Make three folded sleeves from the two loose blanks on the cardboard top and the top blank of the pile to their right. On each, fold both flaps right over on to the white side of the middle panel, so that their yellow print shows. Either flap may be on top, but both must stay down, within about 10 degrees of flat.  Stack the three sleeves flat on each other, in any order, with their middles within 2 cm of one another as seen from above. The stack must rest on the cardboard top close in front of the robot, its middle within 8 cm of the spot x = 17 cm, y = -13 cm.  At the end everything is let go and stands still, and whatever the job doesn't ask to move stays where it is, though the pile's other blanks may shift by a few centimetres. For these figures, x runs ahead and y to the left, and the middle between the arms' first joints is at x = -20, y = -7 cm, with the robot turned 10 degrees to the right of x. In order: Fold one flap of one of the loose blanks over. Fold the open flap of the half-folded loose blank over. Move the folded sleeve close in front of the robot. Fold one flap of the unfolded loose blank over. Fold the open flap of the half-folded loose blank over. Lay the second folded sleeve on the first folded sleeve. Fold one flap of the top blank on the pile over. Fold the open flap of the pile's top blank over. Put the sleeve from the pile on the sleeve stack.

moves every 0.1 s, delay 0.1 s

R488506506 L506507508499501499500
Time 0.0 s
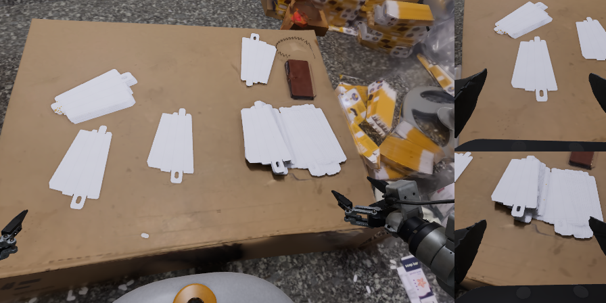C561 R590642312472559576593496538092e592609167 L422638290509555583599503487093e436589140

R476513511499501501500 L512515517
R466514513498500503500e512503507 L515518520498502499500
R466514514499500502495e518501508 L516519519498502498494e472510519
R467516512498499501495 L514518520498502498494e470508520
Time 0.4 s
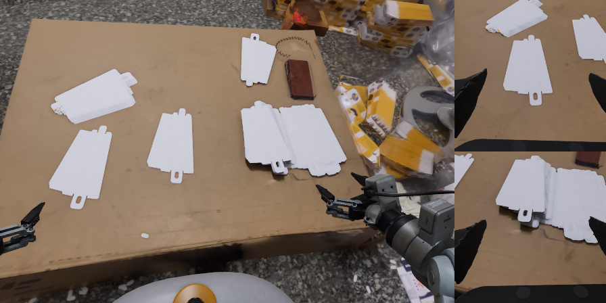C561 R580648317473560575593498536091e593612170 L427644297512556582599501485092e430594145

R466516512 L515519519497502498500
R468515514499500502485e509510515 L515518520498501499484
R468517513498501503486e512509516 L516518521498501498486e476511524
R468518511498500502489 L515519520498502498489e473507525
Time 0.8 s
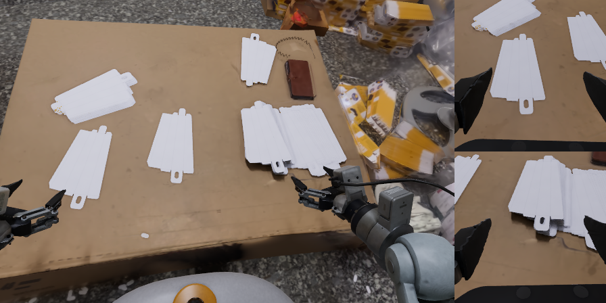C561 R568654322472561574594500535077e596616176 L434651305515558580599498483077e421600154

R468517513498500502482 L514519519498502499482
R468517513498501502485e502515520 L514519519498502498485
R469516513499501502489e508512521 L514518519498502498489e481510527
R468518512498499501482 L513519520498501499482e479507529
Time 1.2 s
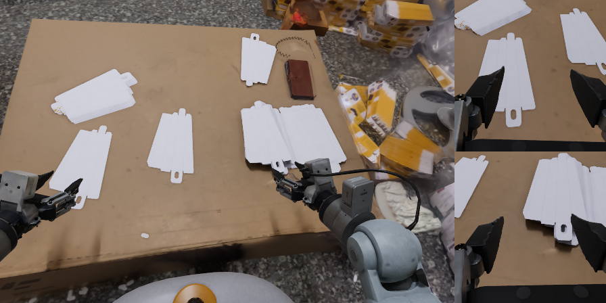C561 R556660328472561574594503533060e597621184 L439658313519560578598495480060e414605164

R468518513498500501485 L515520520498502499485
R469517513498500501489 L515519519498502498489
R467518511498500501483e506512528 L513520519497501499483
R469518513498500501485 L514520520497501499485e488509531
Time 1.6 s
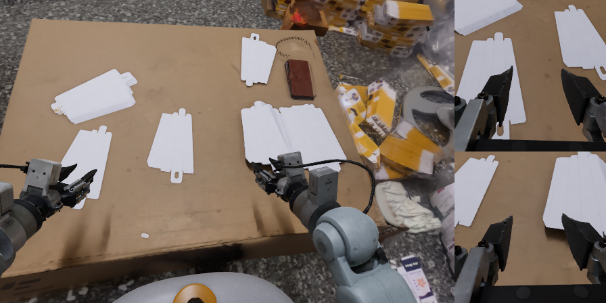C561 R544666334472562573595505532043e600626194 L445665321522562575597493478043e409609176

R468517512498499502489 L514518520498502499489e485505532
R469517513498500501482 L512519520498502499482
R469519513498501501485 L514520520498501498485
R469518512499500501489 L514520519498502498489e496509529
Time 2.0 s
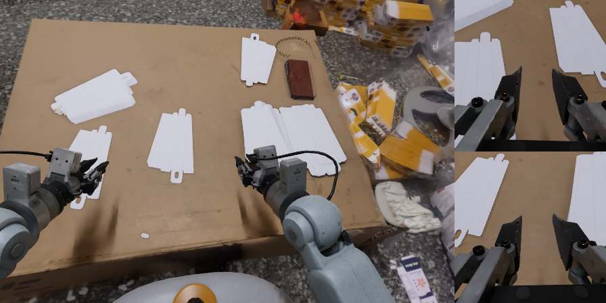C561 R531672339471563572595508531021e597631205 L451672330525563574597490476021e407614187

R470519512499500501486e492510525 L514520519498502499486e493505530
R470519513498501501488e495509529 L511521520498501500488
R470518513498500501492 L514520519497501499492
R469518513498500501493 L514521519497502498492
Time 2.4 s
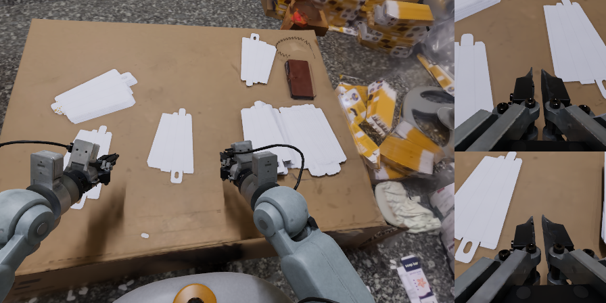C561 R520679344471564571595510530004e592635214 L457679337528565571596487474004e407618198

R470519513498501501500 L514520520498502498500e500505530
R470519513e492505529 L512521519e498503530
R471520513499501501500e498504532 L511521518498501500500
R473521513499500500500 L513521518497502499500
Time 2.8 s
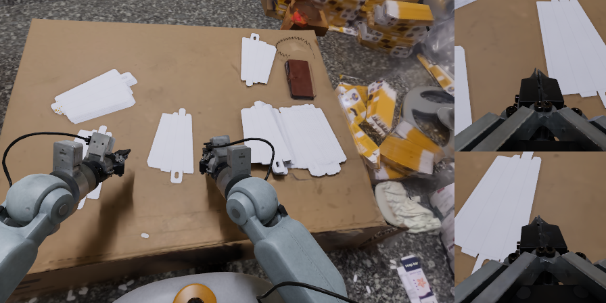C561 R508686350471565571595512528000e585638223 L463686345531566569595485473000e409621209

R474520511498500501500 L513520517497502499500
R483514506 L506514511
R488513505e505499521 L505512508e496497516
R489514505499500500500e509498525 L505512508499501499500e494495517
